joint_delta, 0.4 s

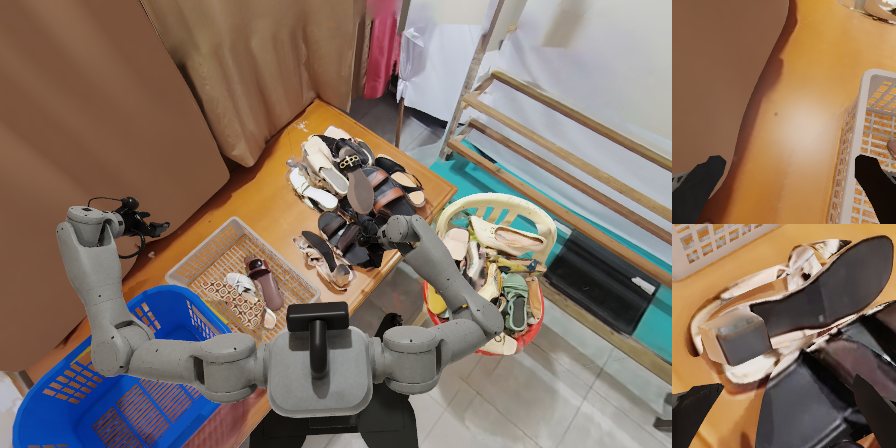R joints -61 -39 57 -107 -4 25 77, 394 -116 140, 10 53 -85, 98 8 16, 82. L joints 59 -17 -86 -70 -7 46 -83, 467 511 300, 51 -28 -81, -48 -88 -1, 82. Camera -119 -45 1349, 46 0 -89, -4 -100 -2

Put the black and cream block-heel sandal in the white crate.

R662444340578468435603500
